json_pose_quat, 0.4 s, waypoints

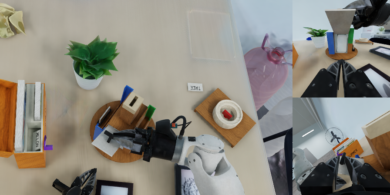R 392 48 184, 27 96 -5, 79 -25 -56, 15. L 333 109 60, 79 -57 -21, -59 -81 0, 0. Camera 11 193 1170, 45 -21 -87, -9 -98 19
{"right": {"position": [0.392, 0.048, 0.184], "rotation": [0.560, -0.681, -0.249, -0.400], "gripper": 0.015}, "left": {"position": [0.333, 0.109, 0.060], "rotation": [0.193, 0.739, -0.240, 0.599], "gripper": 0.000}}

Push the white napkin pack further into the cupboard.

{"right": {"position": [0.376, 0.059, 0.163], "rotation": [0.410, -0.673, -0.394, -0.474], "gripper": 0.000}, "left": {"rotation": [0.192, 0.740, -0.240, 0.599]}}
